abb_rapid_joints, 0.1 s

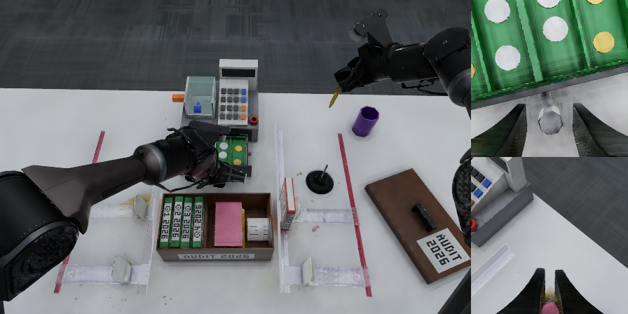R joints -9 118 -99 43 54 -71, 524 -264 208, 49 43 -76, 66 -75 0, 7. L joints -40 119 -81 11 38 -37, 374 13 47, 32 -8 -94, -24 -97 0, 35. Camera 13 -38 692, 54 0 -84, 0 -100 0
T_ROB_R: MoveAbsJ [-9.5,118.0,-98.6,43.1,54.2,-71.1], vmax, fine, tool0;
T_ROB_R: g_MoveTo 7.0;
T_ROB_L: MoveAbsJ [-40.2,118.8,-81.3,10.8,37.5,-37.4], vmax, fine, tool0;
T_ROB_L: g_MoveTo 35.2;

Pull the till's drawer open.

T_ROB_R: MoveAbsJ [-13.6,118.1,-97.3,44.8,53.8,-73.7], vmax, fine, tool0;
T_ROB_R: g_MoveTo 0.0;
T_ROB_L: MoveAbsJ [-40.1,116.5,-83.0,9.9,41.5,-36.5], vmax, fine, tool0;
T_ROB_L: g_MoveTo 35.5;
